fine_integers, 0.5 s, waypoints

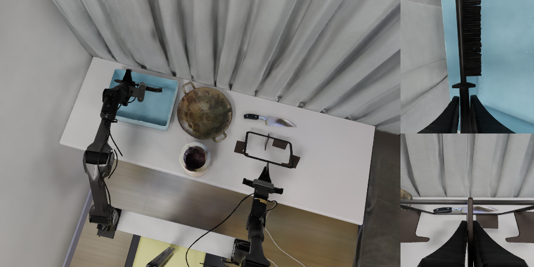R 335 -305 197, 98 -3 -21, -3 -100 0, 4. L 581 344 164, 60 0 -80, -80 0 -60, 11. Camera 77 -96 1484, 26 7 -96, 24 -97 0
33458,-30514,19660,24311,-359,19600,392,58120,34441,16381,-18496,18566,-6103,1088

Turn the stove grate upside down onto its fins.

30787,-30463,13575,26467,-351,16614,0,58115,34434,16395,-18547,18662,-6035,584
